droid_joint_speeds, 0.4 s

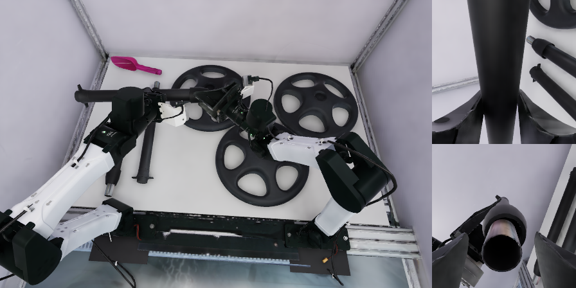R joints 41 101 51 57 -11 75, 338 74 251, 61 78 13, 31 -8 -95, 76. L joints -22 60 46 -12 -7 77, 346 232 241, 88 -21 -42, -44 -7 -89, 37. Camera -107 9 825, 46 2 -89, 6 -100 0

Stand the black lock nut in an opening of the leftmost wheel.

[-0.01, 0.01, -0.01, 0.03, -0.01, 0.00, 0.15, 0.00, 0.00, 0.00, 0.00, 0.00, 0.00, 1.00]
